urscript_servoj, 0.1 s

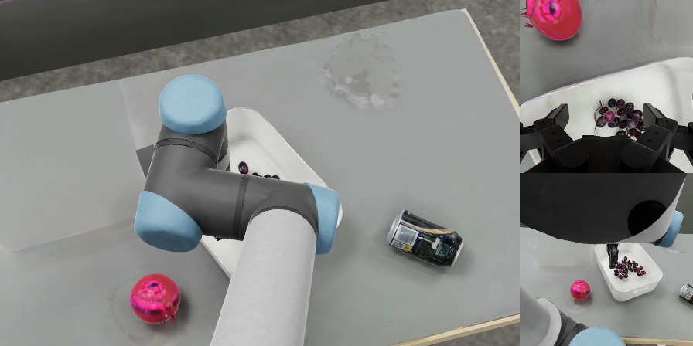R joints -220 -101 136 -125 -90 -122, 348 -119 128, 0 0 -100, 99 -13 0, 85. Camera -56 24 1050, 40 -23 -89, -50 -87 0
servoj([-3.8414, -1.7548, 2.3678, -2.1846, -1.5755, -2.1363])
rq_move(1)

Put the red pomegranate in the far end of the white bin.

servoj([-3.8132, -1.8076, 2.4048, -2.1643, -1.5676, -2.0141])
